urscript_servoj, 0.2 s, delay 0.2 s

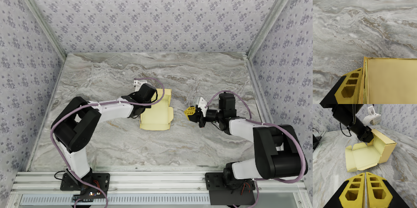R joints 5 83 26 16 -59 -35, 279 -136 100, 31 88 -35, 94 -34 -2, 0. L joints -41 108 61 -7 -28 -30, 394 80 53, 70 3 -71, 0 -100 -3, 5. Camera -112 -3 855, 50 1 -86, 0 -100 -1
servoj([0.0891, 1.4482, 0.4491, 0.2864, -1.0253, -0.6176]) # right
rq_move(255) # right
servoj([-0.7169, 1.8916, 1.0731, -0.1176, -0.4831, -0.5151]) # left
rq_move(241) # left

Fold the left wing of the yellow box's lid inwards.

servoj([0.0891, 1.4482, 0.4491, 0.2864, -1.0253, -0.6163]) # right
servoj([-0.7214, 1.9177, 1.0549, -0.0425, -0.4885, -0.5180]) # left
rq_move(255) # left
